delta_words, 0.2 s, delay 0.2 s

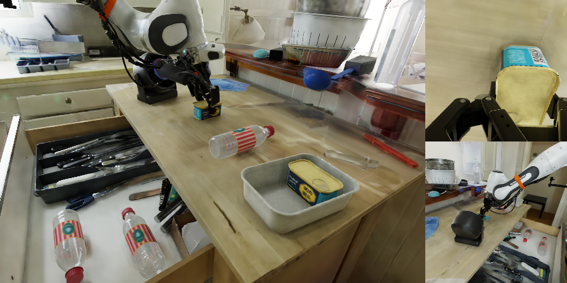R -6 282 760, 24 95 18, -63 1 78, 54. Camera 312, 2 47 88, 100 -4 0

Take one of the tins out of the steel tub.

R right 1 away 2 tipaway 1 close 40
